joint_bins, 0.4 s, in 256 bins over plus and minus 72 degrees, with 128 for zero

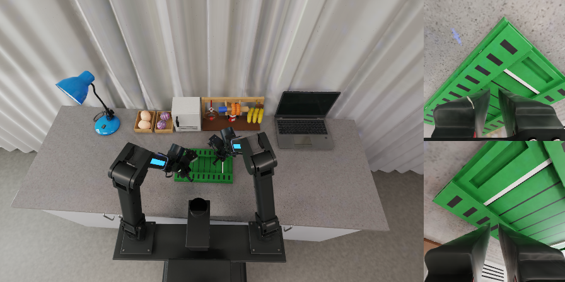R joints 19 124 65 -11 -10 -26, 391 -88 49, 25 26 -93, -73 69 0, 10. L joints -24 111 43 -1 9 25, 304 84 55, 25 -29 -93, 77 64 1, 11. Camera -133 -39 1094, 50 0 -86, 0 -100 0

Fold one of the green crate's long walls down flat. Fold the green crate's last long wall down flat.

104 92 105 119 129 134 183 160 106 133 104 129 126 183
